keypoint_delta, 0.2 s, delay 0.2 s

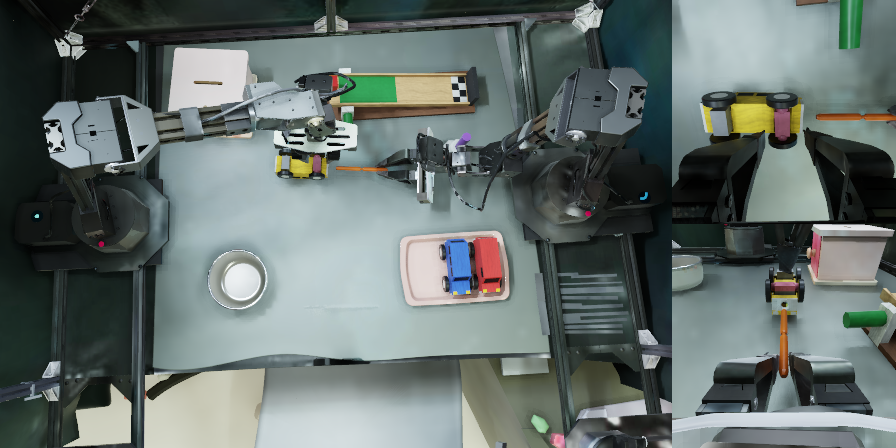R 96 993 296, -94 34 4, 4 -1 100, 7. L -38 939 303, 1 100 -2, 100 -1 -3, 33. Camera 1029, 0 98 18, 100 0 0

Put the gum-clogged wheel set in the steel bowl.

R500500500500500507500500493 L499520500496500501505500501
